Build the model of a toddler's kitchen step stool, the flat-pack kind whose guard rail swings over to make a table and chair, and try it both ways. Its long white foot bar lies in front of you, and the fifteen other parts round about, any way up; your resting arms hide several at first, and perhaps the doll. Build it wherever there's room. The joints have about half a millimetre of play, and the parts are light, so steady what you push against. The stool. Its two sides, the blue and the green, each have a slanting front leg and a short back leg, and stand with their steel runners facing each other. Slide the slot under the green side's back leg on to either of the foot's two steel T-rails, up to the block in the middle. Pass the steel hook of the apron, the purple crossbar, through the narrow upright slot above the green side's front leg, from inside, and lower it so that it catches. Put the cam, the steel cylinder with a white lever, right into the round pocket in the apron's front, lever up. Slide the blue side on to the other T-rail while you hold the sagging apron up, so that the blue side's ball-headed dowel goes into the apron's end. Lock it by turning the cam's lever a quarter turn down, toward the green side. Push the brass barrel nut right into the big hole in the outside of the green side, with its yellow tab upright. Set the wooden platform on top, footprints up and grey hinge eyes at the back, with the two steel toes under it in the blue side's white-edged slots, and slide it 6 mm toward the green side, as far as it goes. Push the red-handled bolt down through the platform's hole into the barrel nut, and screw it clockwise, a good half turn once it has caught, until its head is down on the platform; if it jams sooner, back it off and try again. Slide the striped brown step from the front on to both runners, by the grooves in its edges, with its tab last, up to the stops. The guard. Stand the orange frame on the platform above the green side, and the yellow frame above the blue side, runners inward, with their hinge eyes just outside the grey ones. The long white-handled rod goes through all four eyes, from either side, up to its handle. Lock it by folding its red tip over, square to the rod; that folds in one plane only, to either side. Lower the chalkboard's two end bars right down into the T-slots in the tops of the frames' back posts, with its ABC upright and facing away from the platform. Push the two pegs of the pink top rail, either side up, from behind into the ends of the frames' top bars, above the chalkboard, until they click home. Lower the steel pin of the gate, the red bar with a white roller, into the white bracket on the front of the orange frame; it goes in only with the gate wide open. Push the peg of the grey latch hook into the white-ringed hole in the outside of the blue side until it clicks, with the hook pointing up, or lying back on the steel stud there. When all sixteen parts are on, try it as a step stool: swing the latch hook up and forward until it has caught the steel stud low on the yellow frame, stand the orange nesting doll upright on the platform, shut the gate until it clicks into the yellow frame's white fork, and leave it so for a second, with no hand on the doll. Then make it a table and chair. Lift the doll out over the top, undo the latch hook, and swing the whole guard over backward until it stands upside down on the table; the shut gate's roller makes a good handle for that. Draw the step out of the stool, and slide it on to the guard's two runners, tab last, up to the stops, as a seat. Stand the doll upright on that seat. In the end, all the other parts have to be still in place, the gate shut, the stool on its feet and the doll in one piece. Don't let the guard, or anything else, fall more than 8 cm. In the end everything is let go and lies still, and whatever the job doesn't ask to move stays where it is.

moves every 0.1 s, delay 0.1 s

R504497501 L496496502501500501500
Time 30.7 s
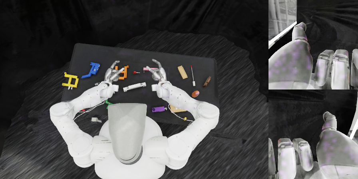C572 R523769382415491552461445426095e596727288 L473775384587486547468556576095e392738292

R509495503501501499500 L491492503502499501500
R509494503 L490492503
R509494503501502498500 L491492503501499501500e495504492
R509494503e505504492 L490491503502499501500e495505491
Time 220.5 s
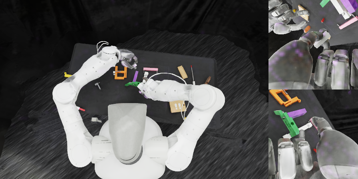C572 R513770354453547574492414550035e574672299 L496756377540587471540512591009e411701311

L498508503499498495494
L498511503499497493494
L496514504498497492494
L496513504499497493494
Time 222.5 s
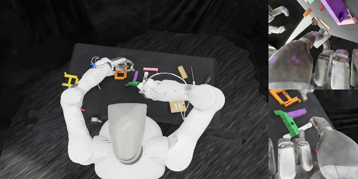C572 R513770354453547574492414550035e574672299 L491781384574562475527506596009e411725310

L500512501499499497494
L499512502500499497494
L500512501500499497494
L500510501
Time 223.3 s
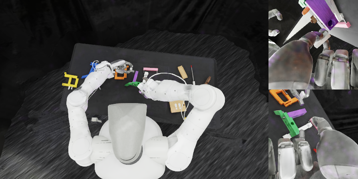C572 R513770354453547574492414550036e574672299 L490790385579557476524507597009e415734308

L500506500
L500505500500500499494
L501506500500500498494
L500505500
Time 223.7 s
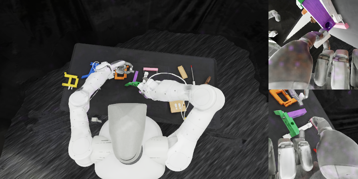C572 R513770354453547574492414550036e574672299 L490793385580555477524506597009e417737308

L501504499
L500503500
L501504500500499499494e502508497
L500504500e502509496
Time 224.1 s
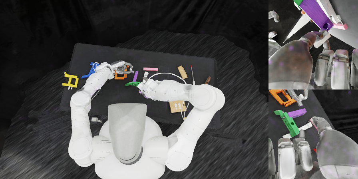C572 R513770354453547574492414550036e574672299 L490794385581554477524506597009e419738308

L499505499
L500504500
L501504500500500499494
L501504499
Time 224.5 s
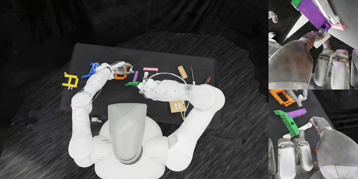C572 R513770354453547574492414550036e574672299 L490796386581554478523506597009e420740307

L500504499
L500504500500500499494
L501503500
L501501499
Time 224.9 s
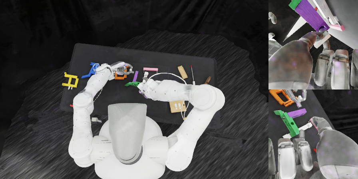C572 R513770354453547574492414550036e574672299 L490798386582553478522506597009e422742307

hold
hold
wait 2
R498498503502498500500
R497497507504496500500
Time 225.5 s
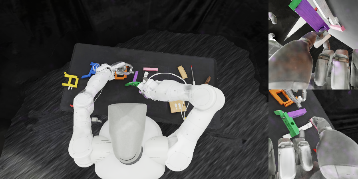C572 R513770354452547574492414550036e574672299 L490798385582553478523506597009e422742307

R495495509506495499500
R495494510507494499500
R494494511507494499500
R496496508505496499500
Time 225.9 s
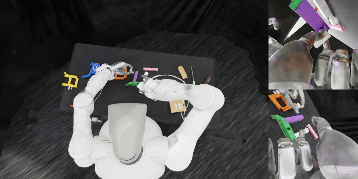C572 R511767358447541574487409540036e573672299 L490798385582553478523506597009e422742307

R495496507506495499500e492495501
R494494509507494499500e491495501
R493493510507494498500
R494494509506495499500
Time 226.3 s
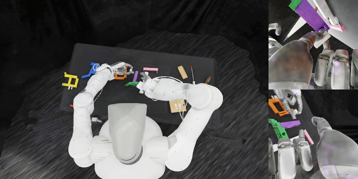C572 R509765362442535573482406530036e571670299 L490798385582553478523506597009e422742307

R494494509507494499500
R493493509508493499500
R493493508508493499500
R494495507506495499500
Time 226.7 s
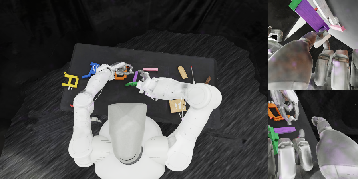C572 R506762366436528571478404518036e569670300 L490798385582553478523506597009e422742307

R493494507506495498500
R492492507507494498500
R492492507508493499500
R494494506506495499500
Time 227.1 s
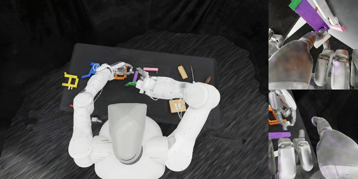C572 R503759369430523568474404506036e567670301 L490798385582553478523506597009e422742307

R494494506506495499500
R492492506508493498500
R491492506509493498500
R493494504506495499500
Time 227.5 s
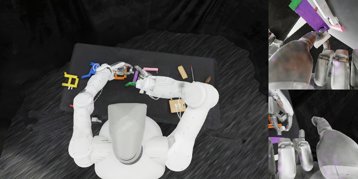C572 R500756372425518563472404493036e566670301 L490798385582553478523506597009e422742307

R493494503506495499500
R491492504508493498500
R490491505508493498500
R494494503505495499500
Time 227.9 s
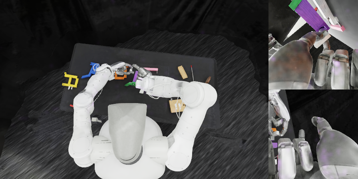C572 R497753373419513558470407480036e564670302 L490798385582553478523506597009e422742307

R493494502506495499500
R491492503508493498500
R490491503509492498500
R494495502506495499500
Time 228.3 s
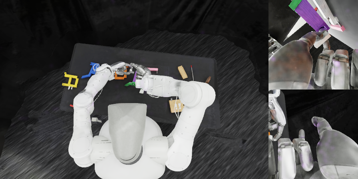C572 R493750375415510551471410468036e562669302 L490798385582553478523506597009e422742307

R493495501506495499500
R490493500508493498500
R490492500509492498500
R490492500509492497500
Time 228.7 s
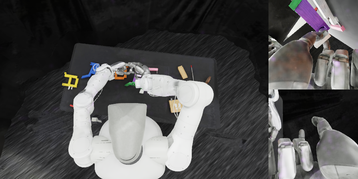C572 R490747375410507544472415456036e560669303 L490798385582553478523506597009e422742307

R489492499509492497500
R490492499509492498500e503505502
R490493498509492498500e505506503
R490493498510492497500
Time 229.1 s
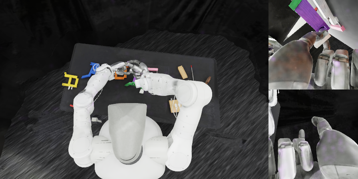C572 R486744375406506533475423441036e558670303 L490798385582553478523506597009e422742307

R490494497509492497500
R490495496509492497500
R489495495510491497500e506507503
R491496496508493498500e511509503
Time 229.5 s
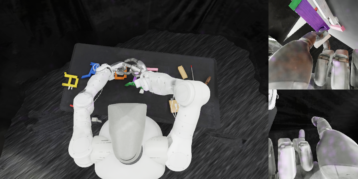C572 R481741373403507522479434428036e557670304 L490798385582553478523506597009e422742307

R493497496508493498500
R490496493510490496500
R492497495508493497500e507507502
R493497494508493497500e512510503
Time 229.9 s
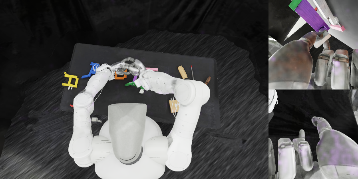C572 R477739371401509511486445418036e558672305 L490798385582553478523506597009e422742307

R493499493510491496500
R493499495508493497500
R493501493508492497500e507508503
R492501490511490495500e509511503
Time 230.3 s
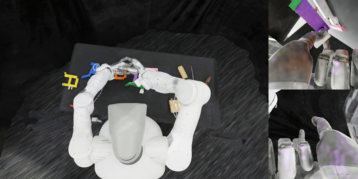C572 R474739369401514500494457410036e560675306 L490798385582553478523506597009e422742307

R496501495507494497500
R495501494507493497500
R493503490511490495500
R495502493508494497500e510510502
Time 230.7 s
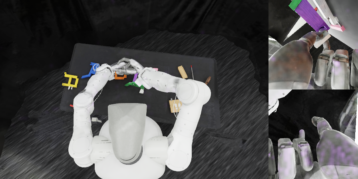C572 R472739365403521490503469405036e562677306 L490798385582553478523506597009e422742307

R496503493507494496500e515514502
R497505491510491495500
R497504494507493497500
R497506494507493496500
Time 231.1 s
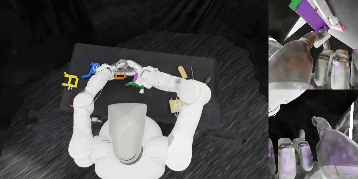C572 R470741362406529482513482402036e564680307 L490798385582553478523506597009e422742307

R497508490511491494500e506509502
R497505493508494496500e512512502
R500506496507495496500
R499509492510491494500
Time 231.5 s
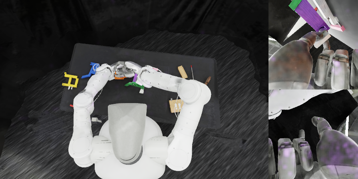C572 R469743359410538477521492403036e565683308 L490798385582553478523506597009e422742307

R499507493507493496500e504508501
R499508494507494496500e509511502
R501511494509493494500
R500508495508494495500
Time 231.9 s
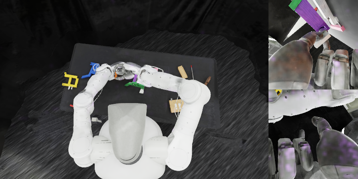C572 R468748356418550472534503406036e566685308 L490798385582553478523506597009e422742307

R501508496508493495500e503507501
R502511495509492494500e505510502
R502511496507494495500
R502511496508494495500
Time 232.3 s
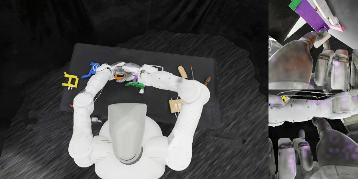C572 R469751354424558471543510410036e566686309 L490798385582553478523506597009e422742307

R503512496509493494500
R503511497508494495500e503507501
R503511498508494495500e506510501
R505513499508494494500
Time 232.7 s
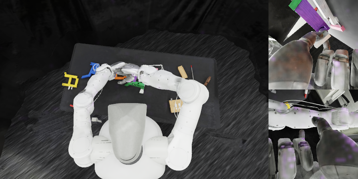C572 R470756352432568472552517416036e565687309 L490798385582553478523506597009e422742307

R504513498508493494500
R505513498508494494500
R506512500508494494500e502505501
R505512500508494494500e503507501
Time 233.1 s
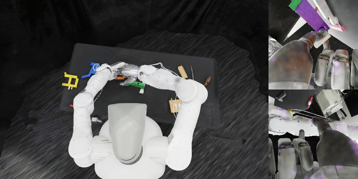C572 R472761352442577474562521424036e564687310 L490798385582553478523506597009e422742307

R504508501505497496500
R504508501505497496500
R506511502507495495500
R506512502507494494500
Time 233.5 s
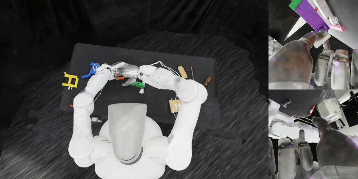C572 R474766352450584478568523431036e564689310 L490798385582553478523506597009e422742307

R504509501505496496500e502505501
R504508501506497496500e504506500
R507511503507496495500
R507511503507495495500
